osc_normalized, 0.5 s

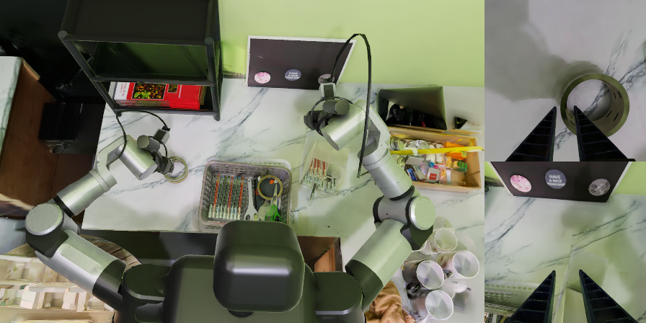R 537 -233 216, 54 7 -84, 11 -99 -1, 33. L 423 281 39, 28 -10 -95, -33 -94 0, 26. Camera 44 11 1186, 33 -1 -94, 3 -100 2

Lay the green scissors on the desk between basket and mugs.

[-0.088, 0.142, 0.020, -0.012, 0.015, -0.012, 0.35, 0.006, -0.012, 0.156, -0.002, -0.003, 0.010, 0.46]
